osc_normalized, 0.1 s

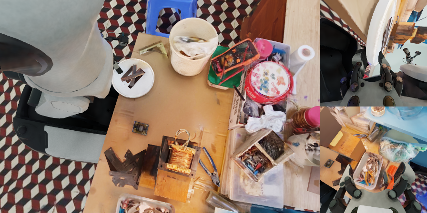R 257 -449 222, 76 31 -57, 38 -93 0, 121. L 16 119 11, 69 -57 -45, 35 -28 90, 28. Camera 256 -229 848, -4 25 -97, 99 17 0

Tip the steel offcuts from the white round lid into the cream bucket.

[0.000, 0.000, 0.000, 0.000, 0.000, 0.000, -1.00, 0.000, 0.000, 0.000, 0.000, 0.000, 0.000, 0.68]
